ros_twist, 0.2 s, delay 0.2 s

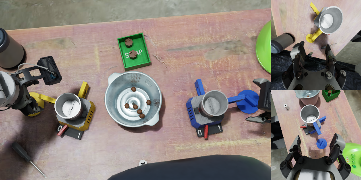R 331 -312 184, 26 69 -67, 94 -34 1, 103. L 390 287 212, 8 -15 -98, -93 -36 -2, 65. Camera 194 27 1082, 22 -2 -98, -9 -100 0

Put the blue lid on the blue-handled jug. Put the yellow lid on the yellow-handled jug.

right_twist: {linear: {x: 0.014, y: -0.105, z: -0.046}, angular: {x: 0.06, y: -0.05, z: -0.29}}
right_gripper: {position: 0.104}
left_twist: {linear: {x: 0.015, y: 0.074, z: -0.032}, angular: {x: -0.03, y: 0.01, z: 0.44}}
left_gripper: {position: 0.041}
